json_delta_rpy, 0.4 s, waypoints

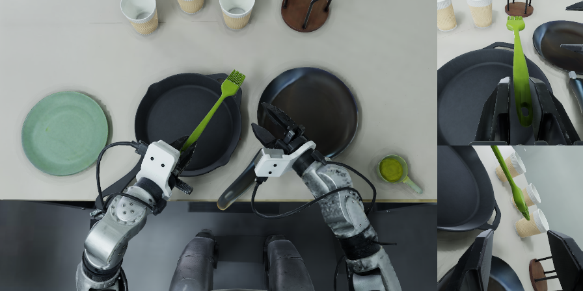R 358 -47 111, 74 64 -19, 48 -31 82, 46. L 307 83 131, 77 -50 -40, -54 -84 2, 13. Camera 149 8 865, 20 3 -98, 0 -100 -3

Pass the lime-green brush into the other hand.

{"right": {"position": {"x": -16.5, "y": 16.4, "z": 3.6}, "rotation": {"roll": -6.5, "pitch": -9.2, "yaw": 2.4}, "grip": 0.49}, "left": {"position": {"x": 10.6, "y": -30.9, "z": 0.5}, "rotation": {"roll": -0.1, "pitch": 1.6, "yaw": -5.2}, "grip": 0.00}}
